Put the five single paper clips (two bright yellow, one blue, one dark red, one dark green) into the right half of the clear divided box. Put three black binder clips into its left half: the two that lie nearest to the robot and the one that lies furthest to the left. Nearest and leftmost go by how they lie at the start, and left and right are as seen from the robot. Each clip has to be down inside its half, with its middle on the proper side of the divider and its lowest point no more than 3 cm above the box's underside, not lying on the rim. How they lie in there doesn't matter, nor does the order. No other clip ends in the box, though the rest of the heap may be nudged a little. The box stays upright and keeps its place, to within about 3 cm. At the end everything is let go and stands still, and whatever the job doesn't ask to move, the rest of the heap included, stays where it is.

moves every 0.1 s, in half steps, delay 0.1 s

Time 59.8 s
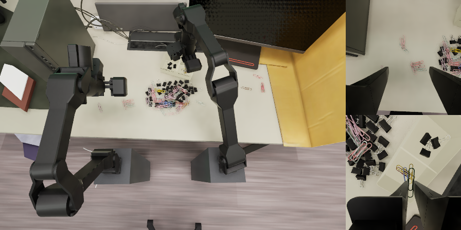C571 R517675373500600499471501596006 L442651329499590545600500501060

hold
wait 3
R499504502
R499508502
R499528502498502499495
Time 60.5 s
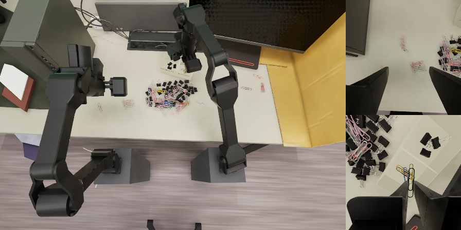C571 R517676373500600499471501596006 L442651329499590545600500501060

R499544502496504498495
R497550501
R498550499
R500536500500500500514
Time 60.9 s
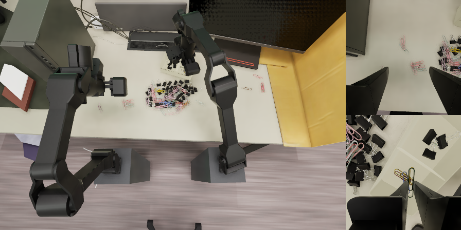C571 R517685373500600498472502596006 L442651329499590545600500501060

R500520500500500500512
R500508500500500500511
R500502500500500500495
hold
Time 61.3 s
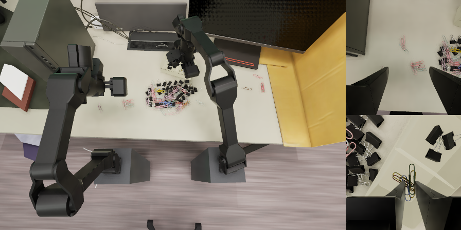C571 R517687373500600498472502596018 L442651329499590545600500501060

hold
hold
R500492500
R500482500
R500448500502500501500
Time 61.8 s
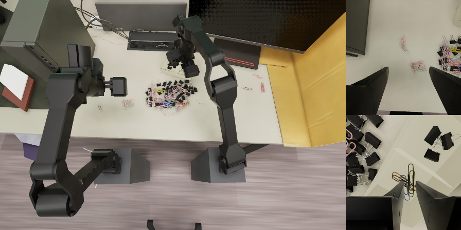C571 R517686374500600499472501596017 L442651329499590545600500501060

R501420498
R512400490507516504500
R521396479511532505500
R538398463515560510512
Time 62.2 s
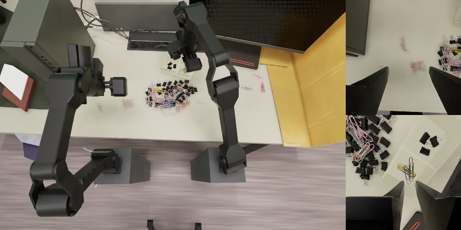C571 R519668372498600503482497598017 L442651329499590545600500501060

R550398449516578512512
R558424441518590518513
R558450441519590520506
R556480441519592525513
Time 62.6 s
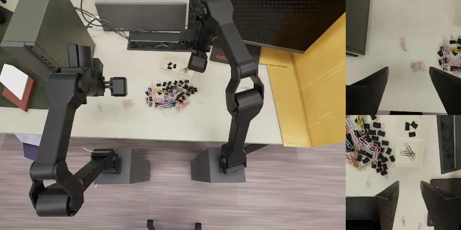C571 R529652363495599515532487594035 L442651329499590545600500501060

R556494441520590528506
R559502440519588529512
R559500440520588532507
R553500446520580532511
